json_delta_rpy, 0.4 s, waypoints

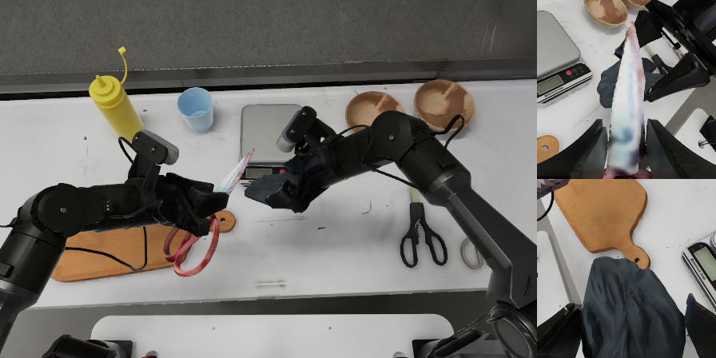R 266 -20 205, 0 66 -75, 85 -40 -34, 74. L 223 83 267, 32 -72 -62, -63 -65 42, 27. Camera -3 -4 863, 39 1 -92, -1 -100 -1

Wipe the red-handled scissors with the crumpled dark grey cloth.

{"right": {"position": {"x": 11.0, "y": 23.7, "z": 28.8}, "rotation": {"roll": 6.3, "pitch": 13.4, "yaw": -11.9}, "grip": 0.33}, "left": {"position": {"x": 6.8, "y": -7.3, "z": 52.1}, "rotation": {"roll": -10.9, "pitch": 9.9, "yaw": 13.5}, "grip": 0.00}}
